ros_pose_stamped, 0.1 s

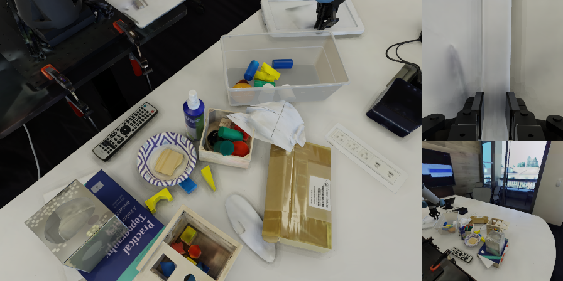R 491 609 46, 0 0 -100, 73 -69 0, 18. Camera 716 -191 670, -30 34 -89, 74 67 1
pose: {position: {x: 0.4910, y: 0.6094, z: 0.0458}, orientation: {x: 0.918, y: 0.397, z: -0.002, w: 0.001}}
gripper: {position: 0.0178}

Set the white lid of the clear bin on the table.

pose: {position: {x: 0.4906, y: 0.6103, z: 0.0344}, orientation: {x: 0.918, y: 0.397, z: -0.002, w: 0.001}}
gripper: {position: 0.0000}
